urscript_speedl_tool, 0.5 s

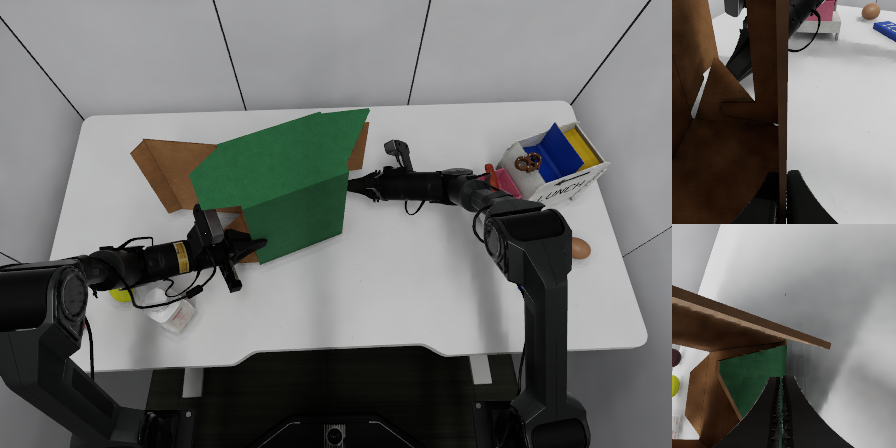R 36 831 479, -89 39 23, 46 81 37, 0. L -139 763 321, 85 38 37, 40 0 -92, 2. Camera 880, 0 91 42, 100 0 0

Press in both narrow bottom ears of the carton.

speedl(in_tool([0.001, 0.000, 0.000, 0.00, 0.00, 0.00]), a=5) # right
rq_move(255) # right
speedl(in_tool([-0.016, 0.000, 0.009, 0.00, 0.00, 0.00]), a=5) # left
rq_move(255) # left
